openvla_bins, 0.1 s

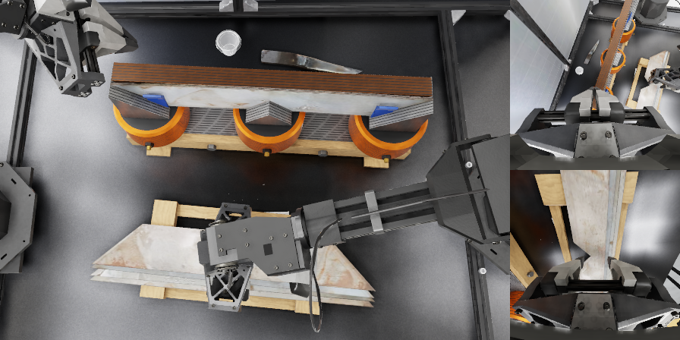R -33 149 741, 1 28 96, -10 95 -28, 55. L -168 -170 610, 62 -4 78, 28 94 -18, 0. Camera 805, -1 -26 -97

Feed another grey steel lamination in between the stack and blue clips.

128 129 130 128 127 127 215 128 128 128 128 128 128 0
